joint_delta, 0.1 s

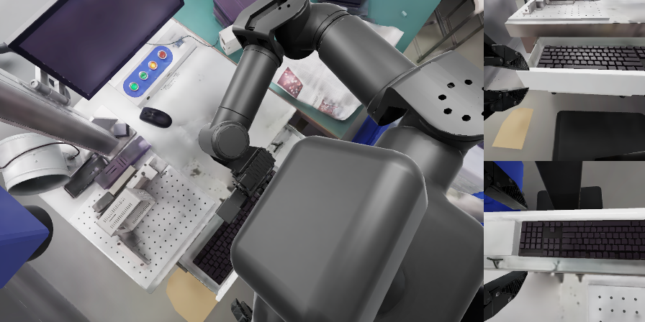R joints -76 -24 101 -124 -129 75 -51, 136 -44 86, -19 1 -98, 98 1 -19, 105. L joints 173 112 56 -131 24 58 90, -46 285 -2, 64 0 -77, -77 -1 -64, 33. Camera 152 18 839, 10 -13 -99, -79 -62 0

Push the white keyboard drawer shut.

R481461497475495515510501 L500500500500500500500499
